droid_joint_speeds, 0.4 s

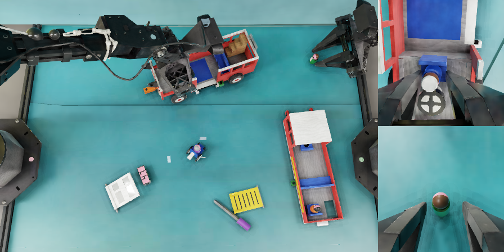R joints -94 22 44 68 62 -154, 277 -318 25, -6 82 -57, 100 7 0, 34. L joints 25 23 9 5 43 1, 216 34 64, 17 -21 -96, -93 -37 -9, 23. Camera -149 8 809, 29 1 -96, 0 -100 -1

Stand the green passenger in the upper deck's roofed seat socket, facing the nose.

[0.00, 0.00, 0.00, 0.00, 0.00, -0.01, 0.47, 0.00, 0.00, 0.00, 0.00, 0.00, 0.00, 0.65]
